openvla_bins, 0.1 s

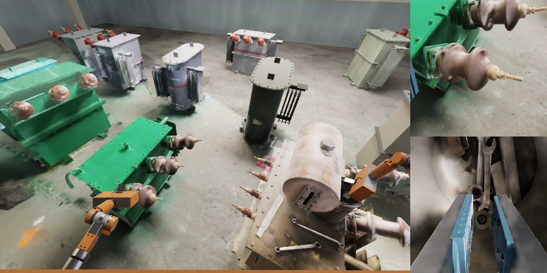R 685 277 852, -7 69 72, 69 -50 53, 12. L -384 274 889, 0 1 100, 100 -1 0, 88. Base. Camera 969, 0 -73 -68

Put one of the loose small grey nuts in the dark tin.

128 131 131 126 129 126 0 128 128 128 128 128 128 255 128 128 128
